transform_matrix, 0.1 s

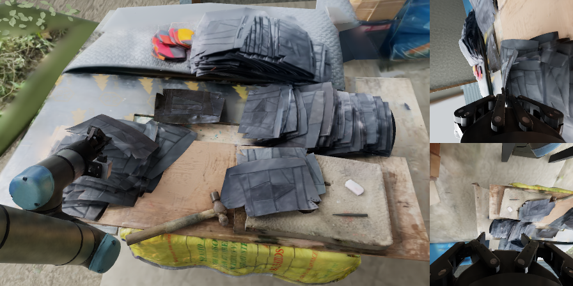R 371 -442 412, 47 0 -88, 1 100 1, 88. L 576 333 138, 83 -15 -53, -49 25 -83, 3. Camera -1 6 854, 62 2 -78, 1 -100 -2
right matrix: -0.882 0.010 0.471 0.371 0.014 1.000 0.005 -0.442 -0.471 0.011 -0.882 0.412; gripper: 0.088
left matrix: -0.258 -0.491 0.832 0.576 -0.956 0.254 -0.147 0.333 -0.139 -0.834 -0.535 0.138; gripper: 0.003

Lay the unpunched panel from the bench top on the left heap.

left matrix: -0.259 -0.496 0.829 0.573 -0.956 0.256 -0.145 0.334 -0.140 -0.829 -0.541 0.121; gripper: 0.000
